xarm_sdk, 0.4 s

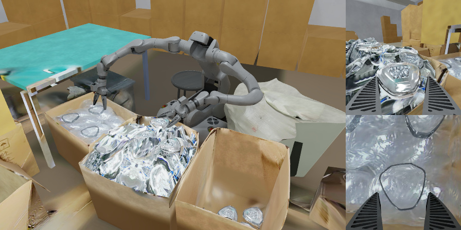R 547 -606 390, 29 4 -96, 12 -99 0, 119. L 499 94 551, 93 -29 -25, -30 -95 -4, 119. Camera 1476 1079 1552, -61 -56 -56, -68 73 0
right.set_servo_cartesian([547.1, -606.0, 389.6, 180.0, -17.2, 7.1])
right.set_gripper_position(844)
left.set_servo_cartesian([499.4, 93.8, 550.5, -171.0, -75.4, -26.5])
left.set_gripper_position(844)

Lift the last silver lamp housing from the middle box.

right.set_servo_cartesian([547.2, -605.8, 389.6, 180.0, -17.2, 7.1])
right.set_gripper_position(850)
left.set_servo_cartesian([508.0, 86.5, 549.1, -170.4, -75.4, -27.0])
left.set_gripper_position(847)
